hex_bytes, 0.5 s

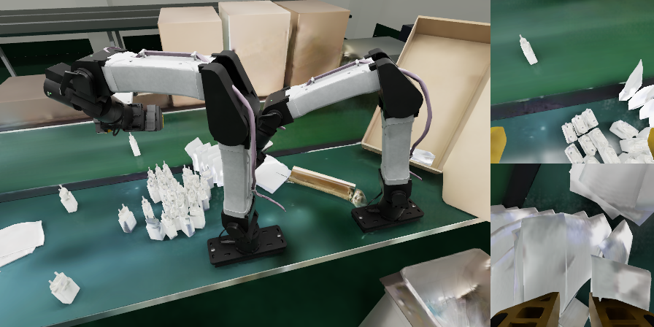R -18 505 588, -35 89 29, 71 45 -53, 18. L -284 350 575, -4 68 73, 100 -1 7, 94. Camera 613, 0 65 76, 100 0 0

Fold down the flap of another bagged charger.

8017FC7A87F281180ACFF800800800800800800000
